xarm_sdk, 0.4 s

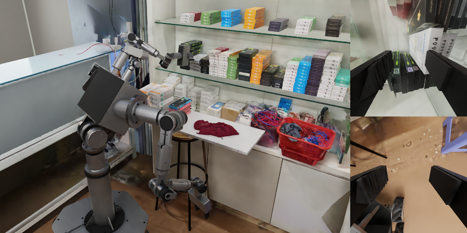R 491 -394 -365, 26 2 -97, 2 -100 -2, 72. L 933 264 397, 93 32 -17, -16 -6 -99, 55. Base. Camera -417 -1338 928, 53 72 -44, 80 -60 0
right.set_servo_cartesian([490.7, -394.1, -364.8, -178.8, -14.9, 0.8])
right.set_gripper_position(845)
left.set_servo_cartesian([932.9, 263.7, 397.0, -99.9, 0.0, -71.1])
left.set_gripper_position(648)
base.move(0.0, 0.0, 0.0)

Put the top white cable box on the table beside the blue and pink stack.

right.set_servo_cartesian([490.8, -394.2, -364.8, -178.8, -14.9, 0.8])
left.set_servo_cartesian([929.2, 262.2, 379.0, -95.7, 0.0, -69.6])
left.set_gripper_position(634)
